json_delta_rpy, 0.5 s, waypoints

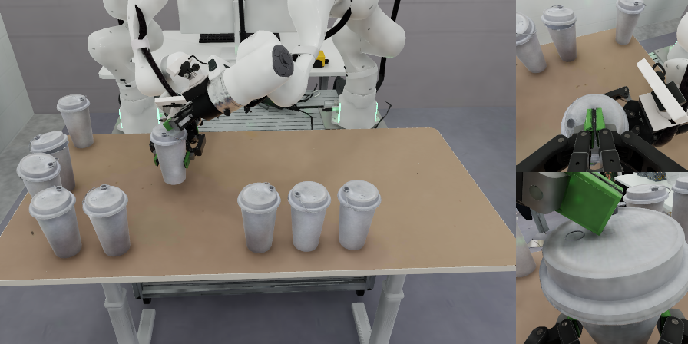R 553 -211 91, 95 -16 -26, -17 -99 0, 68. L 543 -204 197, -29 -77 -57, -94 35 0, 0. Camera 1487 -26 729, -81 3 -58, 4 100 0

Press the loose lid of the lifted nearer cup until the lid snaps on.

{"right": {"position": {"x": 0.6, "y": 0.7, "z": 1.5}, "rotation": {"roll": 0.0, "pitch": -0.1, "yaw": 0.0}, "grip": 0.36}, "left": {"position": {"x": 1.0, "y": -0.2, "z": 14.6}, "rotation": {"roll": 0.0, "pitch": -0.1, "yaw": 0.0}}}
